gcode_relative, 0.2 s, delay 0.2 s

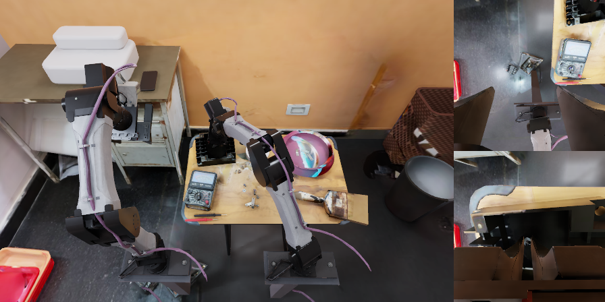R 466 71 23, 44 25 -86, -1 -96 -28, 10. L 273 269 312, 48 -1 -88, -3 -100 -1, 87. Camera -178 -24 905, 57 4 -82, 2 -100 -3

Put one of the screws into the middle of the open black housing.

T1 G91 G1 X0.0 Y0.3 Z-0.5 A0.0 B0.0 C0.0 S0.0
